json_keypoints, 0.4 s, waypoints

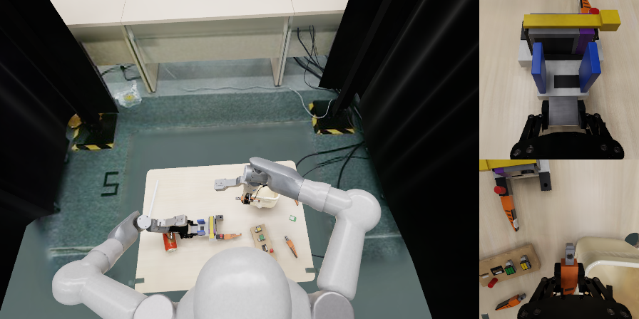R 432 -33 197, 1 17 -99, 100 -9 -1, 20. L 351 212 27, 1 -77 -63, -100 -1 1, 36. Camera 48 -8 1299, 46 -1 -89, -6 -100 -2
{"right": {"points": [430.9, -53.5, 315.5, 412.2, -31.5, 197.4, 451.5, -35.2, 197.1]}, "left": {"points": [350.7, 304.8, 102.9, 323.4, 211.6, 27.0, 379.4, 212.4, 26.6]}}

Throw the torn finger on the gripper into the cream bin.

{"right": {"points": [457.0, -95.4, 313.4, 449.9, -73.6, 195.2, 469.6, -76.8, 195.1]}, "left": {"points": [352.5, 306.3, 103.4, 344.2, 213.8, 26.7, 364.2, 214.3, 26.5]}}
